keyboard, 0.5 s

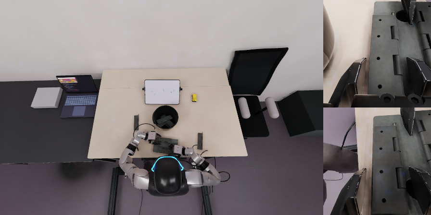R 44 1051 118, -84 53 10, 13 2 99, 51. L -25 1052 196, 85 52 -11, -13 0 -99, 50. Camera 1081, -1 92 40, 100 1 0

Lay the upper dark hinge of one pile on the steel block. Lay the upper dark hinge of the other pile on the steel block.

R> r21 L> r21 s1
